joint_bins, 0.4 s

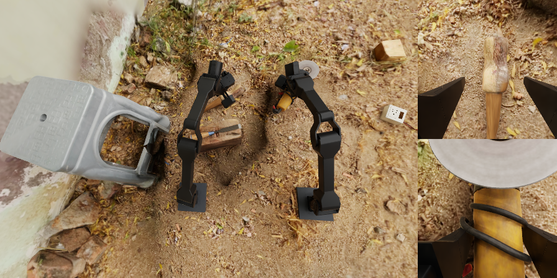R joints 11 150 128 -46 22 41, 587 -245 46, 42 -31 -85, -57 -82 1, 56. L joints -14 137 124 -51 11 44, 546 122 125, 37 -29 -88, -83 -53 -18, 86. Camera 98 76 909, 23 15 -96, 4 -99 -15

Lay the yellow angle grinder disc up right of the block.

135 61 41 155 117 99 46 128 128 128 128 128 128 254
